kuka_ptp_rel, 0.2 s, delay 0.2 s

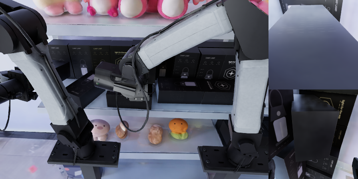R joints 77 104 69 -48 66 -14, 225 62 155, 90 -16 -40, 42 6 91, 97. L joints 77 103 56 -57 77 15, 219 448 140, 94 -28 -22, 21 -6 98, 65. Camera -315 60 499, 80 4 -59, 6 -100 0

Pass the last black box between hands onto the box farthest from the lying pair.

R: PTP_REL {A1 -0.65, A2 0.10, A3 -1.23, A4 2.05, A5 -0.07, A6 -1.95}
R: GRIP(98.1)
L: GRIP(49.8)
